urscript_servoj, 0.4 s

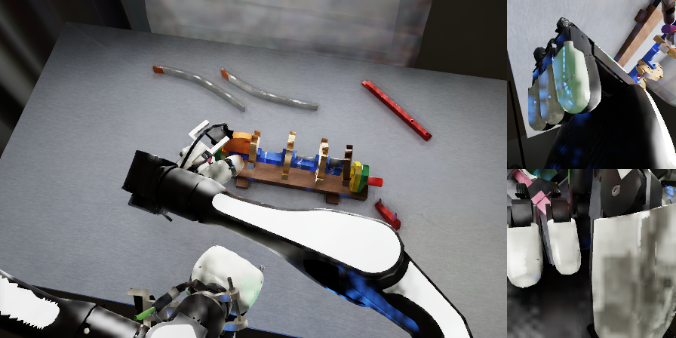R joints -14 -138 107 -24 -70 -121, 449 94 74, 28 -86 -43, -12 -48 87, 14, tips 39 93 67, 42 56 74, 24 77 -1, 40 74 -13, 55 71 -26. L joints 23 -64 10 63 77 -29, 173 62 95, -42 -21 -88, 90 -19 -38, 89, tips 14 -131 84, 17 -18 93, 15 -74 14, 32 -73 3, 49 -72 -7. Camera 152 16 750, 40 6 -92, 14 -99 0
servoj([-0.2477, -2.4049, 1.8735, -0.4266, -1.2140, -2.1127]) # right
rq_move(217) # right
set_thumb([0.039, 0.093, 0.067]) # right
set_index([0.042, 0.056, 0.074]) # right
set_middle([0.024, 0.077, -0.001]) # right
set_ring([0.040, 0.074, -0.013]) # right
set_little([0.055, 0.071, -0.026]) # right
servoj([0.4006, -1.1135, 0.1752, 1.0996, 1.3463, -0.4976]) # left
rq_move(13) # left
set_thumb([0.014, -0.131, 0.084]) # left
set_index([0.017, -0.018, 0.093]) # left
set_middle([0.015, -0.074, 0.014]) # left
set_ring([0.032, -0.073, 0.003]) # left
set_little([0.049, -0.072, -0.007]) # left

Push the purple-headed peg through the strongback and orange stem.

servoj([-0.2446, -2.4027, 1.8751, -0.4249, -1.2112, -2.1203]) # right
rq_move(187) # right
set_thumb([0.039, 0.095, 0.067]) # right
set_index([0.042, 0.054, 0.075]) # right
rq_move(0) # left
set_thumb([0.014, -0.130, 0.084]) # left
